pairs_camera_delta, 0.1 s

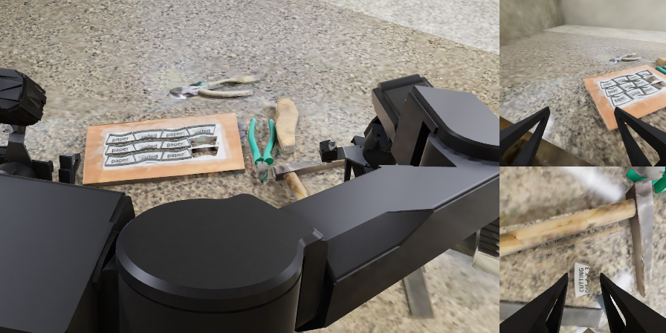R 180 49 1026, -33 67 66, -11 -72 68, 49. L -349 -19 1026, 20 -42 89, 98 13 -15, 99. Camera 803, 0 -68 -73

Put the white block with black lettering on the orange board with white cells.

R: position x=+0 y=+4 z=+1 rotation rx=-0.4 ry=+0.1 rz=-0.1 grip=+1 | L: position x=+0 y=+0 z=+0
